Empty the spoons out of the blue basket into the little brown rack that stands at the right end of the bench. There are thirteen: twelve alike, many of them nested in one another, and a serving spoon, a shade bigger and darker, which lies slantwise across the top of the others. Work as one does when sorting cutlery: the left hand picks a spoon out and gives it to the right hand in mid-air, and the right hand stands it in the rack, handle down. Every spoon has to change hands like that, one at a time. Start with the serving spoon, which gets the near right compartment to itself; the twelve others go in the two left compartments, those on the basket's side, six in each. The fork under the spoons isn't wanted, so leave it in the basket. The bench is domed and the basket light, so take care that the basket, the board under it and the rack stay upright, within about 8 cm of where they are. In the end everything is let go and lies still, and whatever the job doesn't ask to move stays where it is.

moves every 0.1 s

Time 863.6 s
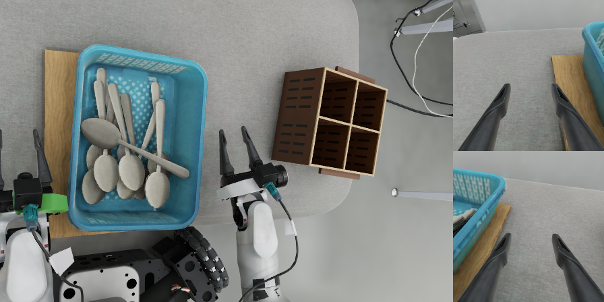C619 R590660248487523596599495514042e594636166 L505659247498523597600506500041e504636165

L502494499499502501500
L504489499499504502500
L513484496497513507500
L521481493494521511500
L528489490492528515494e472495500
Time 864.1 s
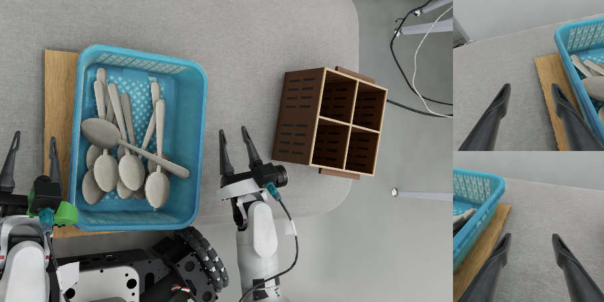C619 R590660248487523596599495514042e594636166 L512653244518532593595517475040e500635163

L534497489491534518494e470494508
L535499489490536519500
L535499489491535519500
L535499489491536519500
L535499488490536519500
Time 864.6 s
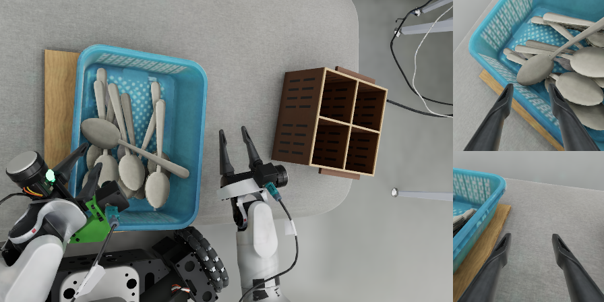C619 R590660248487523596599495514042e594636166 L531653237555561557548533419036e490632174

L534497489491536518500e493489544
L534498489491536518500e496484550
L531499490492535519500
L532498491492534518500
L523498494494527515500
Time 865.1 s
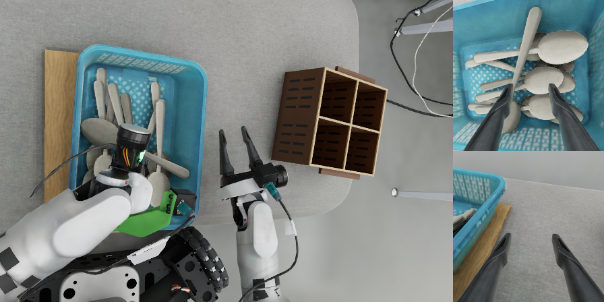C619 R590660248487523596599495514042e594636166 L549653230552585507479521405036e490622200

L517497497496520511500
L510499498498511506500
L503499500501504503500
Le500492505
Le499493505
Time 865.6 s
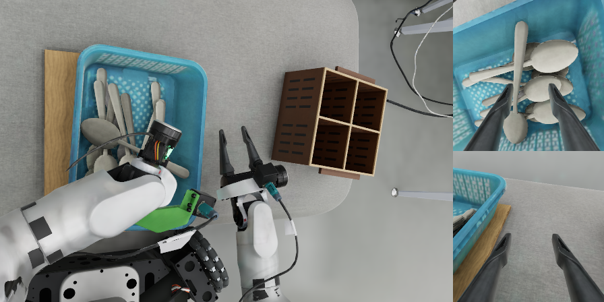C619 R590660248487523596599495514042e594636166 L553653229545589498463516408036e494613209

hold
hold
hold
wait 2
L499503503501500500480
L497505506502500501480
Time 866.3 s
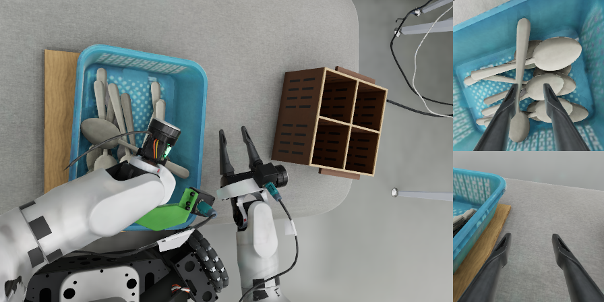C619 R590660248487523596599495514042e594636166 L552653230544590499464517408022e494612209

L492515513505499503490
L488524520508499504500e502496503
L489523517507499504500e503494505
L491517516507499503500
L497514509503499501500
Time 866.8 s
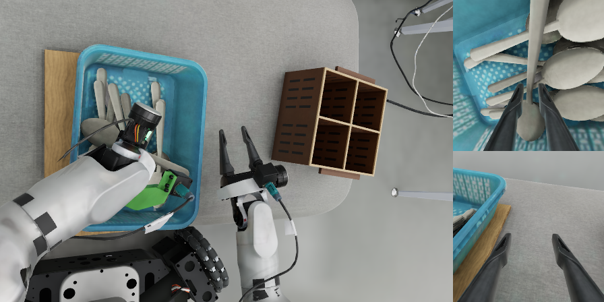C619 R590660248487523596599495514042e594636166 L547663239540591510464526410016e495611210

L500512503
L502507501e506494505
L501504501e505490507
L500501502501501501484
L501500501501501500484
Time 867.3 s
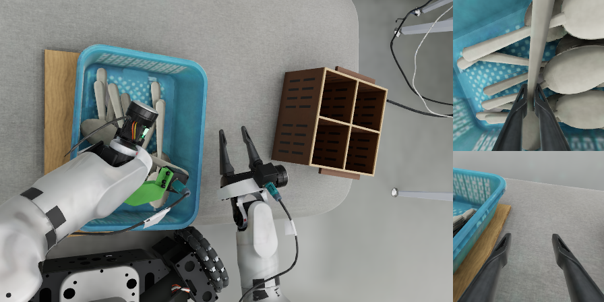C619 R590660248487523596599495514042e594636166 L547666239540591510464526410008e497610212

L501500500500500500493
L500500500500500500493
L501500500500500500493
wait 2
L500499501
hold
L500490500502500499493
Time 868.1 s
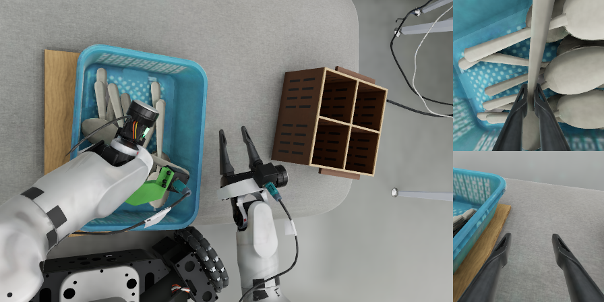C619 R590660248487523596599495514042e594636166 L548665239540591511464526410008e497609212

L500481500
L499476502503499499493e490480507
L500474501504500498493e490478507
L498483502
L499493501
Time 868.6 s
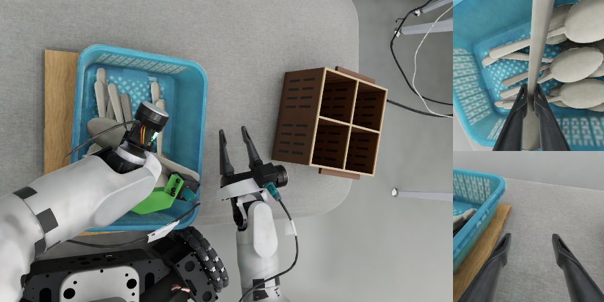C619 R590660248487523596599495514042e594636166 L548655239542590515465531412008e493603214

L500497500
hold
hold
hold
L502498501499498498493
L505497500499497496493
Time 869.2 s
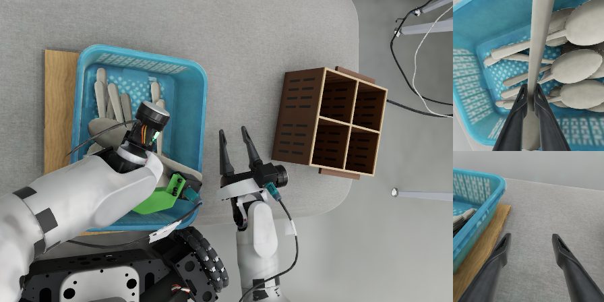C619 R590660248487523596599495514042e594636166 L548654239543589515467531411008e493603214

L518490500495492489493
L530484499491486481493
Re509499500 L537476501488480475493
Re510499500 L540471502484477472493
L536470504481476473493
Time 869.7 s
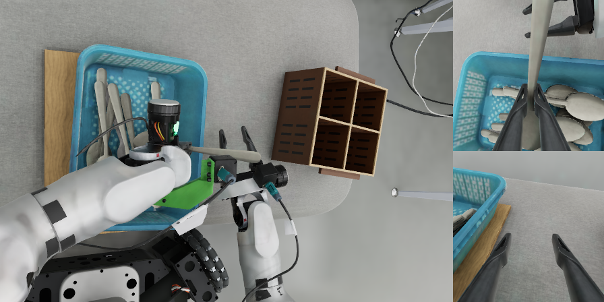C619 R590660248487523596599495514042e596636166 L565642240571569517510514402008e497607213

L531470506479475473493
L524471508476475475493
R500499499 L519473508474477477493
R498492495507502501489 L514477509472478479493
R495486490513503502489 L511480508471478480493
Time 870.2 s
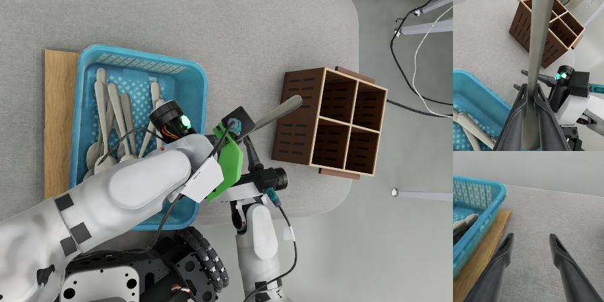C619 R590657246489516598599494512034e596636164 L576628245585545527547456424008e503613211

R490473480523504503494e499498481 L507484507469480482493
R487461473532506504500e496497479 L506487505467483483493
R485457468536507505500 L504490503465485485493
R484455466539508505500 L503492500464487485493
R485458467537507505500 L502494497465490486493
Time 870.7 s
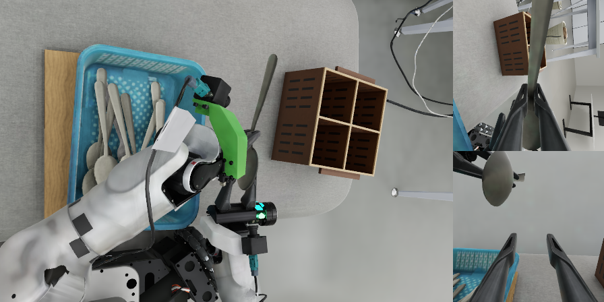C619 R583637233501457590600498498031e590634156 L578622247588538528544413478008e508618208

R487461470534507505500e495500500 L501496495466493487493
R491472479524505504500e503501503 L501497495474496491493
R493482487515502502500 L501497496482499494493
R496490493508501501500 L501498498491500496493
R498497498 L500500499497499499493
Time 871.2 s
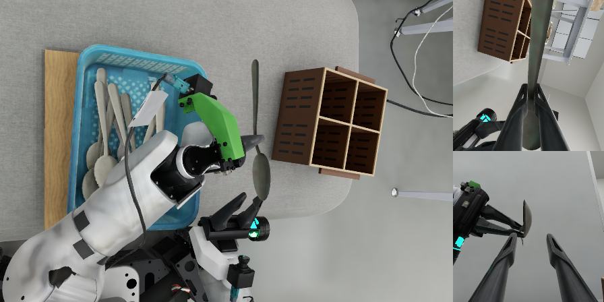C619 R579624223510426566599505491031e588634157 L578620245592535518532407519008e512620205

Re509501503 Le493496504
Re510501503 Le493495505
hold
hold
hold
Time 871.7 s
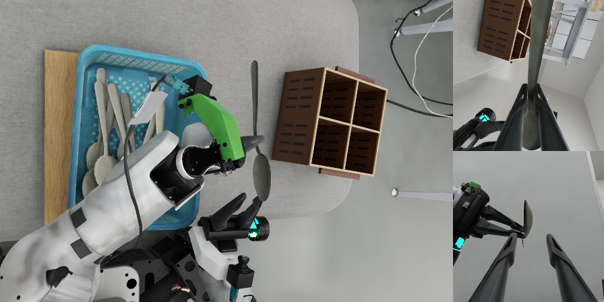C619 R579623223510425566599505491031e590635157 L578620245592535518531407520008e510619206

hold
hold
hold
hold
hold
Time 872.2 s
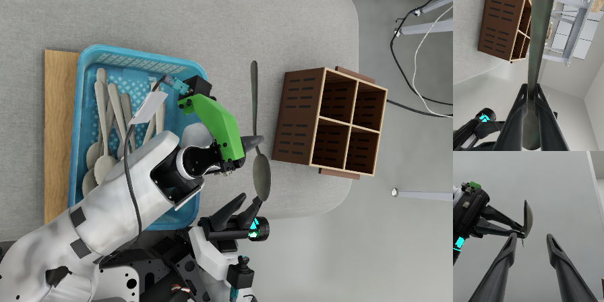C619 R579624223510425566599505491031e590635158 L578620245592535519531407520008e510619206

R501496505500501502500
R501491510500502504500
R501485516499502506500
R503480521499502506500
R502486514500502504500e504502513
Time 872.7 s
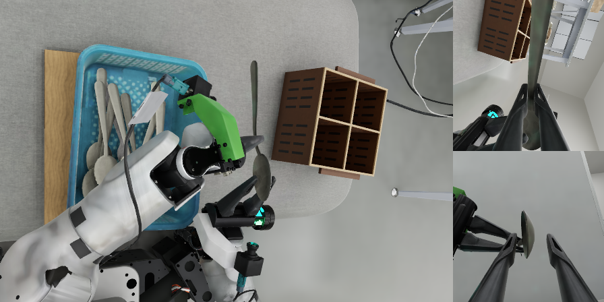C619 R580617230518427566598513488031e589636161 L578620245592535519531407520008e510619206

R501493506e506501508
R500497502500499499469
R500499500500500500469
R500501500500500500484
R500501500500500500493
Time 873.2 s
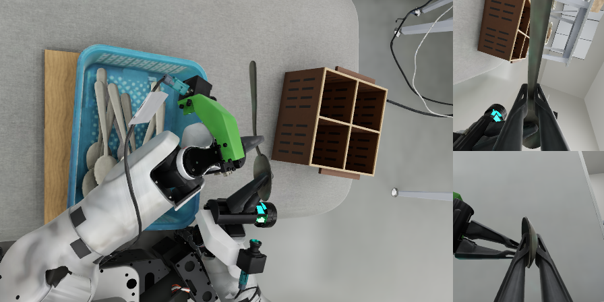C619 R580616231519427566598514488007e591636163 L578620245592535518531407520008e510619206

R500501500500500500494
R500500500500500500494
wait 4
L500500500500500499528
L500500500500500499528
L500501500500501500520
hold
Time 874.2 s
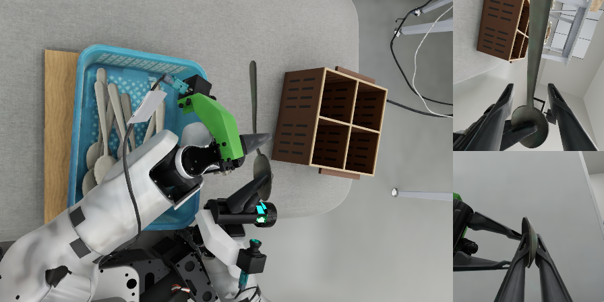C619 R580616231519427566598514488007e591636163 L578620245592534518531407520035e510619206

hold
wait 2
L499500499
L498500499
R503499501498500500494 L486495497
R507499501497500500494 L474490494
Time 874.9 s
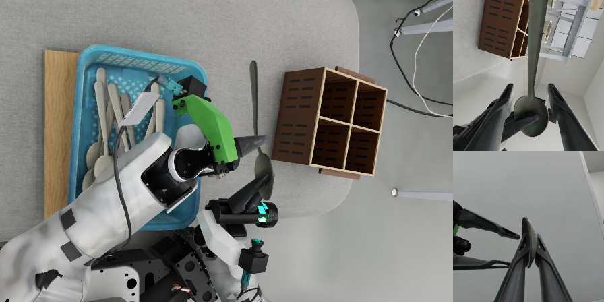C619 R580616231519428567598514488007e591636163 L576619244592534518531407519035e508620206

R522495503489500501494 L477492495506501498500e470497500
R536490506481500503494 L484495496513502497500
R550487506476501503494 L495501493524507495500
R560485507471501504494 L503507491534511495500
R562485506470501504494e531487488 L505516488535515502500
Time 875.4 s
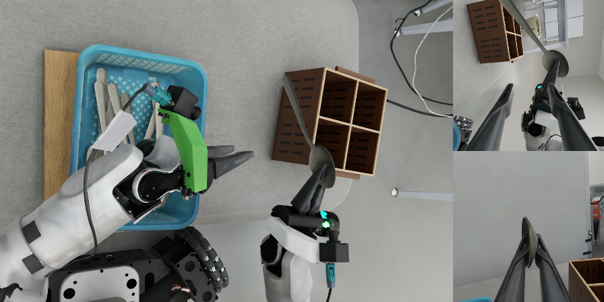C619 R605610235524466591597514480007e608631156 L570618240597519516523406475035e497619205

R561486506470501503494e529486497 L504522486536516509500
R563488506469502503494 L501527489532513518500
R562487507470501503494 L499532491526510525500
R563489507470501503494 L496534494520504530500
R564491507470501503494 L492536498515497534500
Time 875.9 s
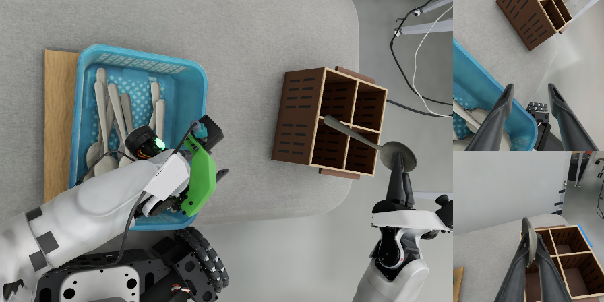C619 R639607238525527593596509472007e628618160 L569636236583553516548446431035e496616207

R562492507471501503494 L487534501508488535500
R561493507471501503494 L484531502503481534500
R550495506476501503494 L483526501500474529500
R539496504481501502494 L482522500498468525500e540551457
R523498503489501501494 L481521497495462520500e547552446
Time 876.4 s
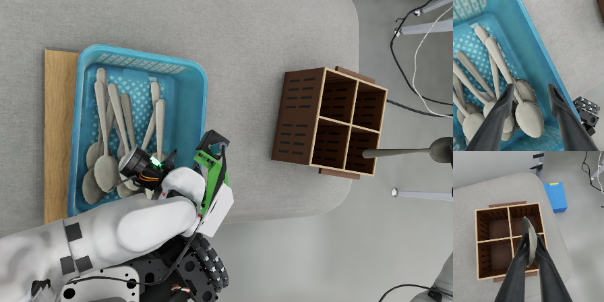C619 R665605240523566571595501468007e640597171 L563648237541582540584483448035e503620204

R510497502496501500494 L477522496494457518500e551542445
R503499501 L478519495493462514500e542531453
R500499500 L481516493492470510500e533520463
L488511493494481505500e520511477
L498504495497495500500
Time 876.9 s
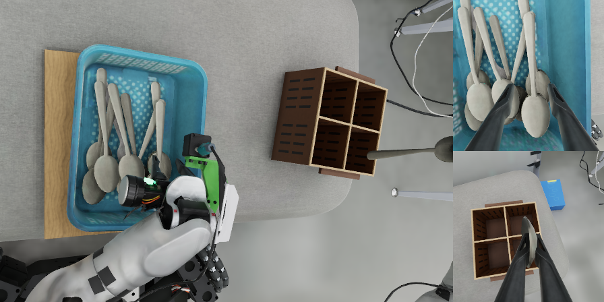C619 R667605240523568570595500468007e640594172 L557653236512588546598495483035e516630191

hold
hold
hold
R501502500 L500505500498499498481
R501505501499501501494 L501509500495499497481
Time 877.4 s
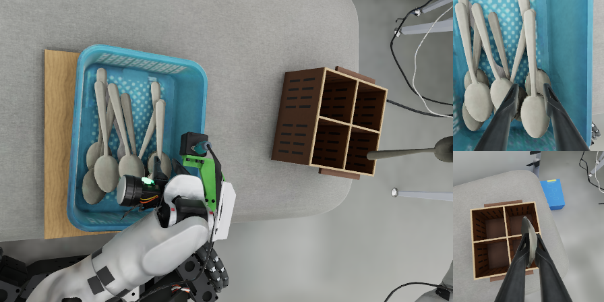C619 R667606240524568569595500467007e640594173 L557655236513589544598493484022e516631190

R503519503497503503494 L502519500490498496490
R505530505495505504494 L503527500487497494500e511500495
R508542506493508506494 L502523499491497495500e510500495
R509547506493509506494 L503516499495498497500
R506529504495505503494 L502508500
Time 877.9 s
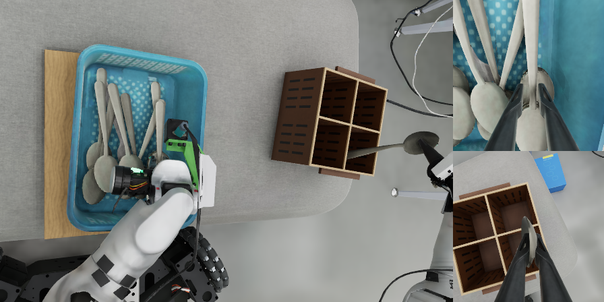C619 R671624242525577558590504456006e639595178 L558665236518593531598484489016e519630189

R504527506496504504494 L501505500
R507540506494507506494 L501506500
R502536506496505506494 L501504499
R500524505498503504494
R500515503 L501500500500500500484
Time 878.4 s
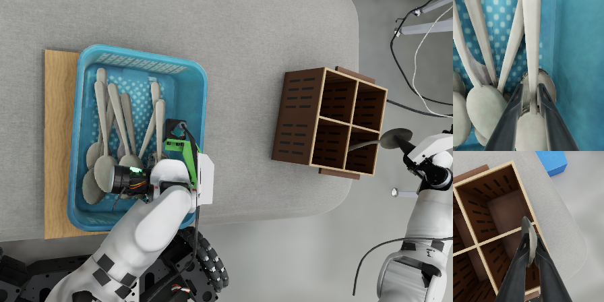C619 R673640244524583550585507448006e635602188 L558667236518593531598484489012e520630189

R499510503 L501500500500500500484
R499505501 L501500500500500500494
R499501501 L500500500500500500494
R500500501501500500515 L500495500501500500494
R499500501501500500515 L500490500
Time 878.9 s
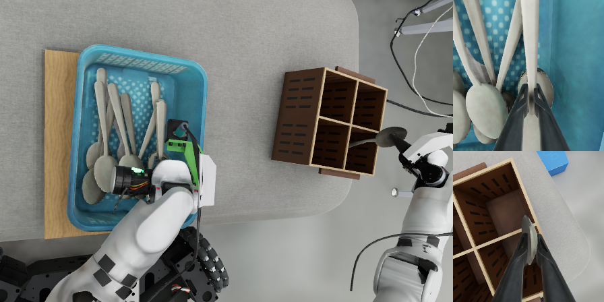C619 R673642244524583550585507448014e634603188 L558665236519593531598484489007e520630189

R498498499500499500510 L499482500502500500494e493499506
R498495498 L499474501e492498508
R497485492 L499478502503500500494
R494475488 L500485502
R495477487 L500493500
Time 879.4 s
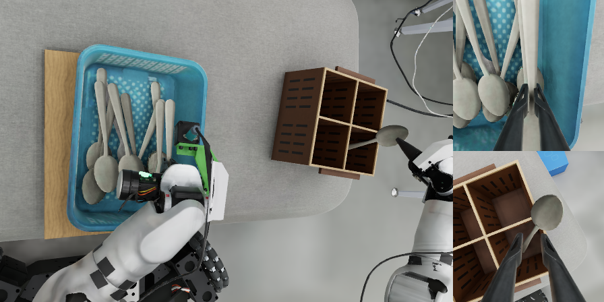C619 R671635241523583551585508448020e638600181 L558656236519592534598484489007e518630191

R496481489 L499498501
R498490494
R499498498
hold
Le504501497
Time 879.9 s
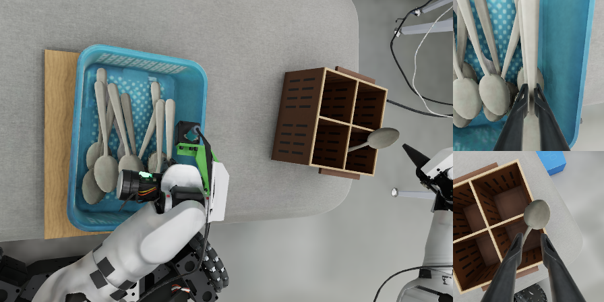C619 R671631239524583550585507448020e639596177 L558656236519592534598484489007e518630191

Le504501497
L502500498
hold
hold
hold
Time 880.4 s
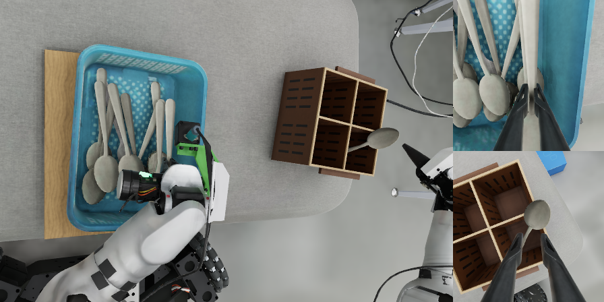C619 R670631239524583550585507448020e639596177 L558655236519592534598484489007e518630190

hold
hold
hold
L501498501500500498494
L502496501500499496494
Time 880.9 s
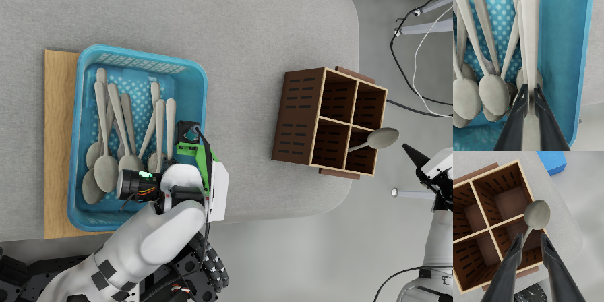C619 R670631239524583550585507448020e639596177 L558655236520592534598482489007e519630190

L508488503499497486494
L513480506498494476494
R494505501502498497511 L516472509498492468494
R488509502504496494511 L519467510498491462494
R473518501507491492506 L519465511497490460494
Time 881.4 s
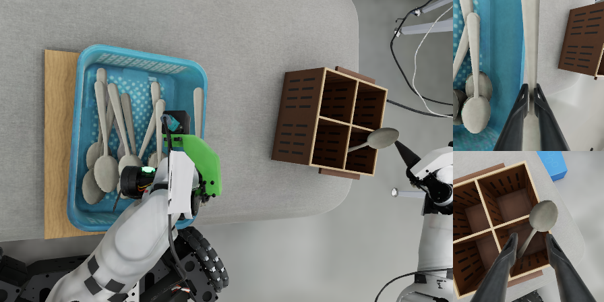C619 R668632240526580554587505451030e640597175 L566643240557574536579438500007e520630189

R461523503511486489500 L519465510497490460494
R449524501515481491500 L519465510497490461494
R440521502520478494500 L519465510497490461494
R433515499524479498500 L515471509498492468494
R429510497526480501500 L513477507498494474494
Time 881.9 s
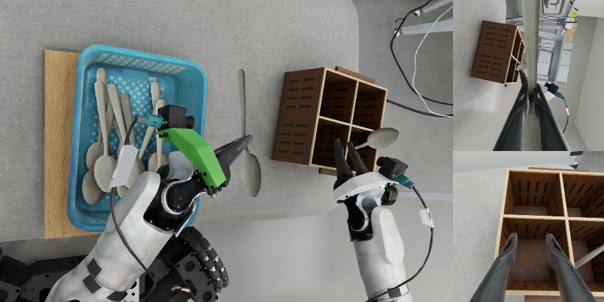C619 R636642242509547588599502489030e634610163 L577623246586517547511402515007e520630189

R429502493528483503500 L508485504499496484494
R428496491531486506500 L504494502500499493494
R431489487534492507500 L502498501
R434483485536497507500
R440477482538503505500 Le489499508
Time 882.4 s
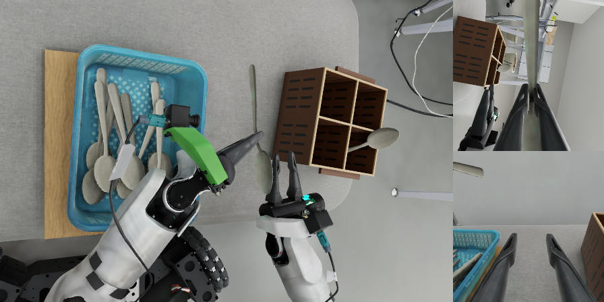C619 R599636236493483598599508508030e617626157 L578620246587507549499401516007e519630190

R445473479540508505500 Le487498509
R453474477537512503500
R461475478533515501500
R475483485521511501500
R486491492511506501500e477503501 Le487497510
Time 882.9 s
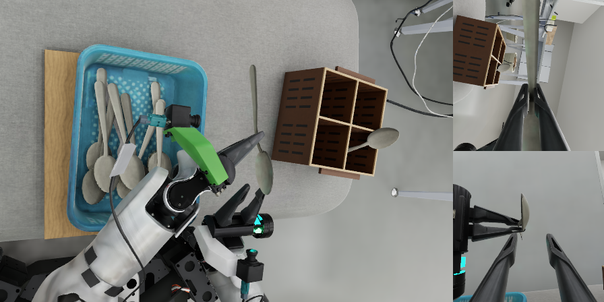C619 R580624226512432573599509492030e596635158 L578620246587507549499401516007e517630192

R493496496505503500500e487501500 Le488497509
R498500500
hold
hold
hold
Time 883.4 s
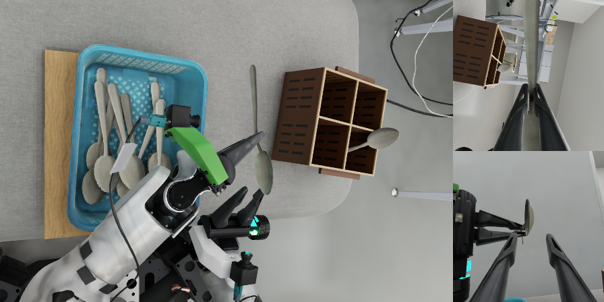C619 R579623225513431571599509490030e593635158 L578620246587507549500401515007e515629193

hold
hold
hold
hold
R500496504500500501500
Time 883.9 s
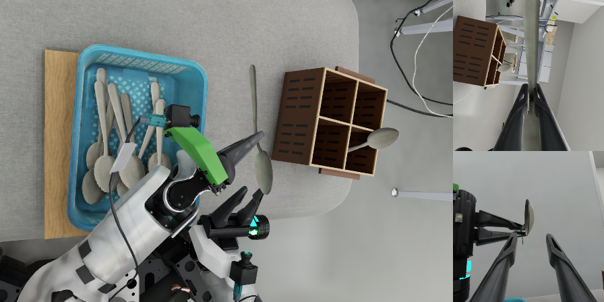C619 R579623226513431571599509491030e593635159 L578620246587507549500401515007e514629194

R501492509500501503500
R504485516501501505500
R506480521502502506500
R504486515501501503500
R502493507
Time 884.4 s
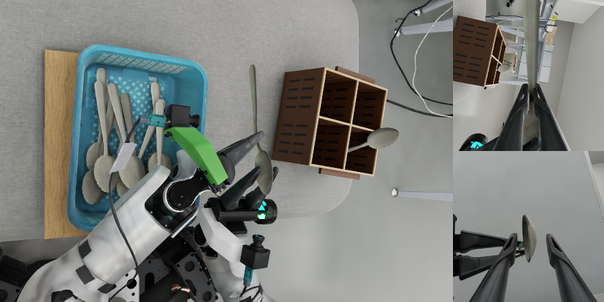C619 R580616233519431570598516490030e592636164 L578620246587507549500401515007e514629194

R501497502500500500469
R501499500501501500469
R501500500501501500484
R500499500500500500494
R500499500500500500494
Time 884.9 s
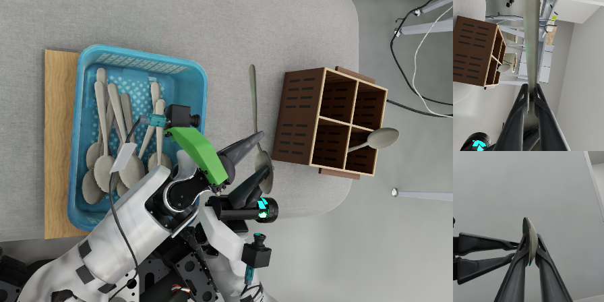C619 R580616233519431570598516490007e592636164 L578620247587507549500401515007e514629194

R501500500500500500494
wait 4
L500500500500500501529
L500500500500500501529
L500499500500500500520
hold
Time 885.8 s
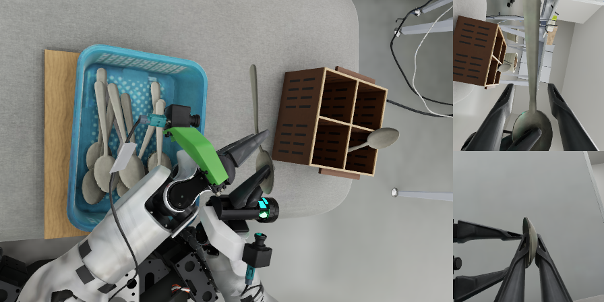C619 R581616233519431570598516489007e592636164 L578620246587508549500401515035e514629194

hold
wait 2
L499500499
L498500499
R501500503498500499494 L486500493
R503500506496499498494 L475498485e471506492
